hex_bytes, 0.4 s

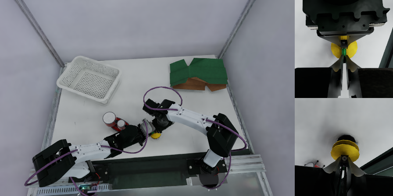R 55 888 284, 7 100 6, 53 1 -85, 17. L 17 881 262, 78 43 45, 50 -1 -86, 9. Camera 959, 0 88 48, 100 0 0

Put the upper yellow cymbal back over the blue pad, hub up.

807801800800800800FFF8117FB81E800800800FFF
